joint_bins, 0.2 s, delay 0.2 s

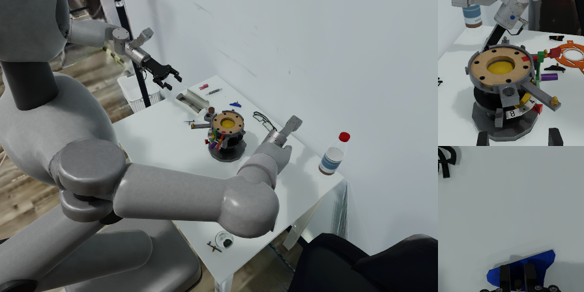R joints 73 37 -104 -64 108 25 -10, 605 -194 20, 51 26 -82, 23 -96 -16, 12. L joints -83 80 108 -101 -70 -13 -46, 397 172 246, 28 -91 -31, -96 -30 -1, 50. Camera 21 -565 878, 39 49 -78, 78 -63 0

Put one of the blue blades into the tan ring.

128 128 128 129 128 129 129 0 128 128 128 128 128 128 128 181
